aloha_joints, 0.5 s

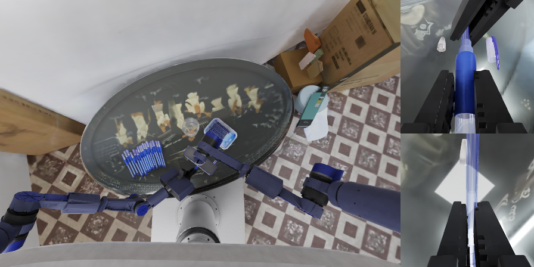R joints -58 99 30 -65 3 78 96, 269 -2 56, -1 -1 -100, -59 -81 1, 3. L joints 54 74 20 -61 90 45 -166, 228 31 56, 56 -70 -44, -50 -71 49, 9. Base. Head 0 76. Camera 216 0 932, 22 0 -97, 2 -100 0
[0.940, 1.294, 0.357, -1.068, 1.564, 0.779, -2.892, 0.11, -1.012, 1.734, 0.528, -1.128, 0.061, 1.358, 1.667, 0.04, 0.000, 0.000, 0.000, 0.000, 1.324]

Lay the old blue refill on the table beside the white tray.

[0.943, 1.292, 0.360, -1.069, 1.568, 0.776, -2.892, 0.00, -0.994, 1.717, 0.542, -1.139, 0.084, 1.366, 1.638, 0.00, 0.000, 0.000, 0.000, -0.001, 1.324]
